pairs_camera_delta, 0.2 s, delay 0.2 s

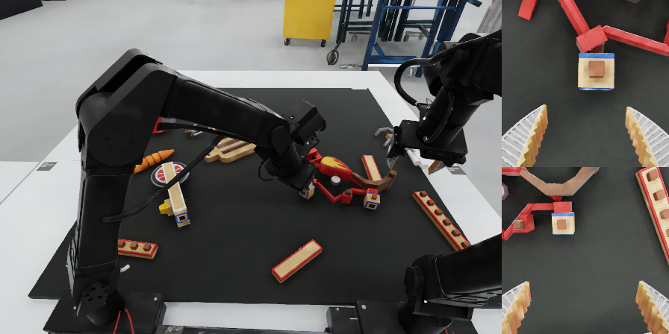R 333 -6 555, 8 57 82, 96 17 -22, 70. L 116 35 683, 35 42 84, 72 45 -52, 54. Camera 566, -1 -75 -66

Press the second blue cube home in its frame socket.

R: position x=+0 y=+0 z=+0 | L: position x=+13 y=-2 z=+4 rotation rx=+0.6 ry=+1.0 rz=-1.1
